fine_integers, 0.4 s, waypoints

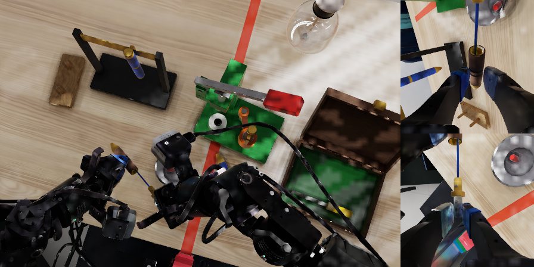R 164 50 119, -14 50 -86, 66 -60 -45, 8. L 205 136 94, 67 -34 -66, -64 18 -75, 15. Camera 135 -21 818, 21 6 -98, 27 -96 0
16442,5040,11931,-24125,-9696,-850,820,20514,13584,9418,-14804,20802,-10241,1543

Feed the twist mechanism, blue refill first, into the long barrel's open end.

17123,6117,11648,-24060,-9794,-892,0,20517,13573,9422,-14801,20805,-10246,0
